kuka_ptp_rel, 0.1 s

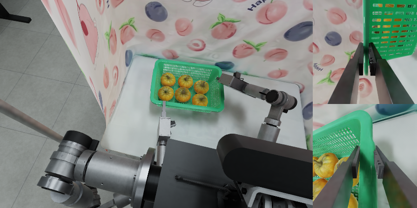R joints 130 -116 -81 -82 0 80 4, 551 -51 128, 60 43 -67, 10 -88 -47, 17. L joints 98 89 141 95 -85 61 3, 341 192 150, 98 18 -1, -2 5 -100, 7. Camera -19 142 890, 43 10 -90, 23 -97 0

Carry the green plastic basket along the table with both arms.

R: PTP_REL {A1 0.58, A2 0.36, A3 -0.76, A4 0.80, A5 0.35, A6 -0.13, A7 0.86}
R: GRIP(0.0)
L: PTP_REL {A1 -0.05, A2 -0.30, A3 -0.21, A4 0.28, A5 -0.19, A6 -0.06, A7 -0.06}
L: GRIP(0.0)
